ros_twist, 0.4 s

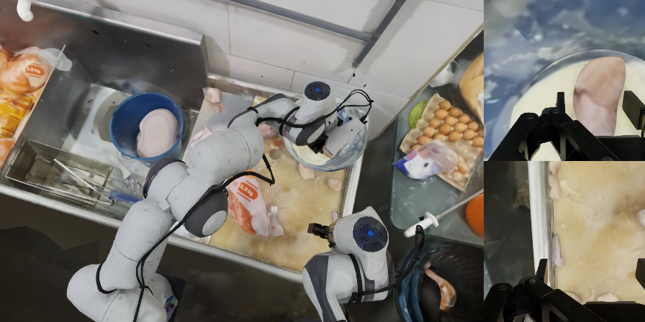R 321 -190 467, 9 0 -100, 0 100 0, 87. L 647 -143 340, -1 -31 -95, -84 52 -16, 62. Camera 154 30 1518, 29 8 -95, 27 -96 0

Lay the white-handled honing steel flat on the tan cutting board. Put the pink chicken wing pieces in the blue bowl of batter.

right_twist: {linear: {x: 0.000, y: 0.000, z: 0.000}, angular: {x: 0.00, y: 0.00, z: 0.00}}
right_gripper: {position: 0.088}
left_twist: {linear: {x: 0.000, y: 0.000, z: 0.002}, angular: {x: 0.00, y: 0.00, z: 0.00}}
left_gripper: {position: 0.062}
